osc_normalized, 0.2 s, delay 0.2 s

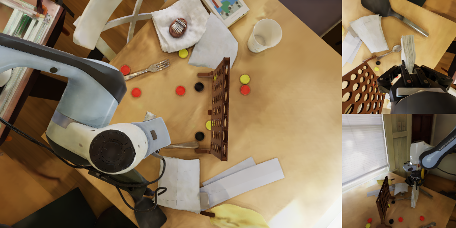R 561 11 158, 1 2 -100, -100 -1 -1, 21. Camera 626 81 921, -2 4 -100, 91 42 0

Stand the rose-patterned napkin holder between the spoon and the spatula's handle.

[0.004, -0.089, 0.000, 0.002, 0.000, 0.227, 1.00]
